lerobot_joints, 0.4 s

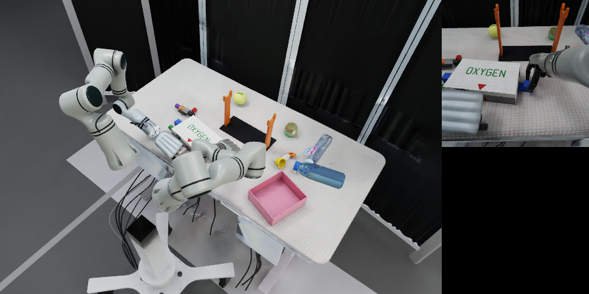R joints 65 -109 30 -102 5 85 -62, 351 -19 20, -18 57 -80, 98 1 -21, 28, tips -16 96 110, -32 121 134, -29 87 77, -41 86 60, -60 81 54. L joints -58 -81 27 -88 111 62 39, 236 138 11, -2 4 -100, -14 -99 -3, 11, tips 14 97 105, 40 109 135, 36 84 80, 49 85 63, 64 81 53. Camera -328 -574 1150, 50 40 -77, 63 -78 0
{"right_j1.pos": 65.0, "right_j2.pos": -108.8, "right_j3.pos": 30.3, "right_j4.pos": -101.9, "right_j5.pos": 5.3, "right_j6.pos": 84.9, "right_j7.pos": -62.3, "right_grip.pos": 27, "right_thumb_x.pos": -16.2, "right_thumb_y.pos": 96.4, "right_thumb_z.pos": 110.2, "right_index_x.pos": -32.4, "right_index_y.pos": 120.9, "right_index_z.pos": 134.1, "right_middle_x.pos": -28.6, "right_middle_y.pos": 86.9, "right_middle_z.pos": 77.5, "right_ring_x.pos": -40.9, "right_ring_y.pos": 86.0, "right_ring_z.pos": 60.1, "right_little_x.pos": -59.9, "right_little_y.pos": 80.9, "right_little_z.pos": 54.4, "left_j1.pos": -58.2, "left_j2.pos": -81.4, "left_j3.pos": 27.4, "left_j4.pos": -87.6, "left_j5.pos": 111.5, "left_j6.pos": 61.9, "left_j7.pos": 39.3, "left_grip.pos": 11, "left_thumb_x.pos": 14.2, "left_thumb_y.pos": 96.9, "left_thumb_z.pos": 105.2, "left_index_x.pos": 40.3, "left_index_y.pos": 108.6, "left_index_z.pos": 134.6, "left_middle_x.pos": 35.6, "left_middle_y.pos": 84.3, "left_middle_z.pos": 80.5, "left_ring_x.pos": 48.6, "left_ring_y.pos": 85.3, "left_ring_z.pos": 63.4, "left_little_x.pos": 64.2, "left_little_y.pos": 81.1, "left_little_z.pos": 53.3}

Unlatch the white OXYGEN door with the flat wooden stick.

{"right_j1.pos": 65.1, "right_j2.pos": -108.6, "right_j3.pos": 30.3, "right_j4.pos": -102.0, "right_j5.pos": 5.8, "right_j6.pos": 84.1, "right_j7.pos": -62.7, "right_grip.pos": 0, "right_thumb_x.pos": -16.3, "right_thumb_y.pos": 96.3, "right_thumb_z.pos": 110.5, "right_index_x.pos": -32.4, "right_index_y.pos": 120.7, "right_index_z.pos": 134.0, "right_middle_x.pos": -28.6, "right_middle_y.pos": 86.9, "right_middle_z.pos": 77.5, "right_ring_x.pos": -40.9, "right_ring_y.pos": 86.0, "right_ring_z.pos": 60.1, "right_little_x.pos": -59.9, "right_little_y.pos": 80.9, "right_little_z.pos": 54.4, "left_j1.pos": -59.1, "left_j2.pos": -81.6, "left_j3.pos": 26.4, "left_j4.pos": -85.1, "left_j5.pos": 111.3, "left_j6.pos": 62.8, "left_j7.pos": 37.1, "left_grip.pos": 0, "left_thumb_x.pos": 14.2, "left_thumb_y.pos": 96.8, "left_thumb_z.pos": 105.3, "left_index_x.pos": 40.2, "left_index_y.pos": 108.6, "left_index_z.pos": 134.6, "left_middle_x.pos": 35.6, "left_middle_y.pos": 84.3, "left_middle_z.pos": 80.5, "left_ring_x.pos": 48.6, "left_ring_y.pos": 85.3, "left_ring_z.pos": 63.4, "left_little_x.pos": 64.2, "left_little_y.pos": 81.1, "left_little_z.pos": 53.3}
